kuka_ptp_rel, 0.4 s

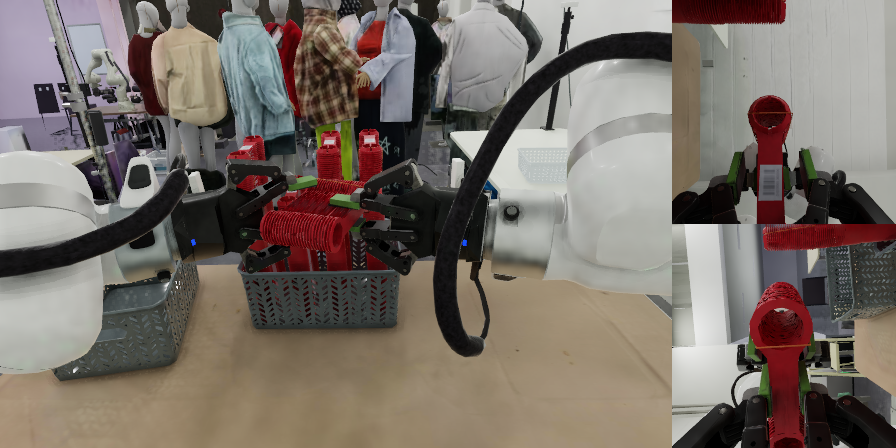R joints 76 -34 -40 -149 125 148 -61, 402 -30 315, 36 93 0, 0 0 -100, 18. L joints -19 -22 -13 -147 -131 129 48, 428 10 316, 40 -92 1, 0 1 100, 48. Camera -40 -44 507, 90 5 -42, 3 -100 -5

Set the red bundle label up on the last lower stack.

R: GRIP(0.6)
L: PTP_REL {A1 0.05, A2 -0.01, A3 0.02, A4 -0.05, A5 0.08, A6 -0.08, A7 -0.04}
L: GRIP(47.8)
